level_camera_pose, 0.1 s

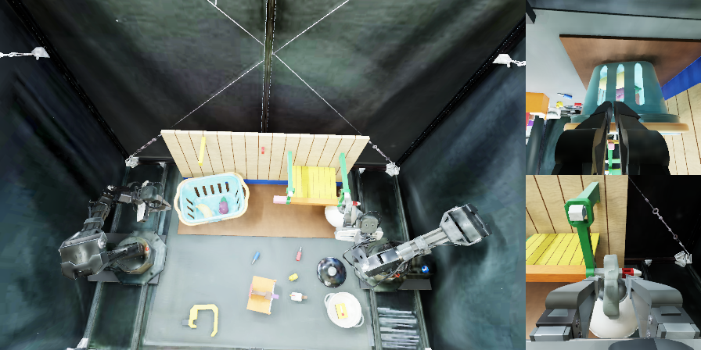R 340 1012 354, 1 30 95, 100 2 -2, 30. L -341 1115 402, 76 65 2, -3 0 100, 0. Camera 1228, 2 90 44, 100 -2 0
R585753338501530595600502498030 L415779350576565502497500600000

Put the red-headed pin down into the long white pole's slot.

R584753336498532595600502501029
